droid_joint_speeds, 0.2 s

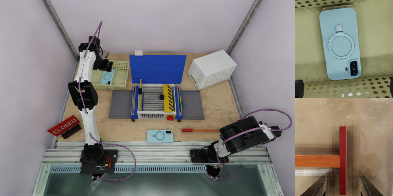R joints -74 79 34 -40 -19 -72, 112 -491 14, 34 0 -94, -2 -100 0, 31. L joints 2 131 134 -77 2 12, 502 315 149, 27 -2 -96, -17 -98 -2, 88. Camera -166 25 949, 50 1 -87, 0 -100 -1

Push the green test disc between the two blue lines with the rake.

[0.00, 0.00, 0.00, 0.00, 0.00, 0.00, 0.64, -0.12, -0.49, -0.67, 0.02, 0.01, 0.20, 0.00]
